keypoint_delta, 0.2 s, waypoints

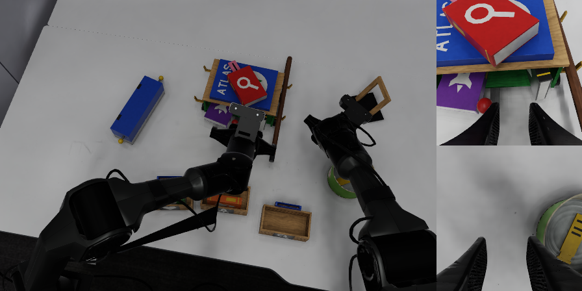R 264 842 360, 25 92 31, 70 5 -71, 30. L 66 831 389, 16 67 73, 96 7 -27, 24. Camera 944, 0 92 38, 100 0 0

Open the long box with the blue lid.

R477504505500495508501494523 L459487505496507493505507492
